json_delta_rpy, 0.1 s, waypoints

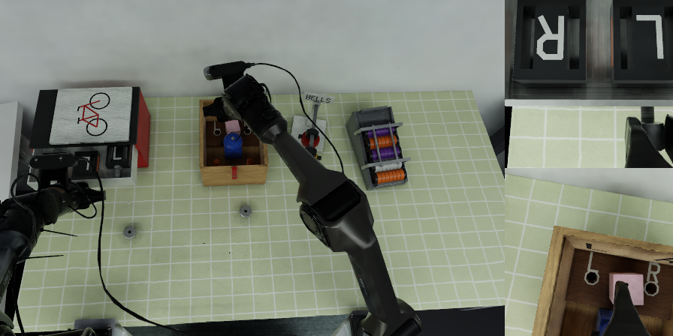R 505 -16 139, 45 8 -89, 18 -98 0, 39. L 315 323 113, 48 2 -88, 2 -100 -1, 20. Camera -1 -7 909, 41 -6 -91, -5 -100 4

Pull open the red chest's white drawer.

{"right": {"position": {"x": -2.6, "y": 0.6, "z": 10.4}, "rotation": {"roll": 0.4, "pitch": -0.3, "yaw": 0.1}, "grip": 0.39}, "left": {"position": {"x": -34.1, "y": -0.6, "z": -8.8}, "rotation": {"roll": -0.5, "pitch": 2.4, "yaw": 0.1}, "grip": 0.09}}
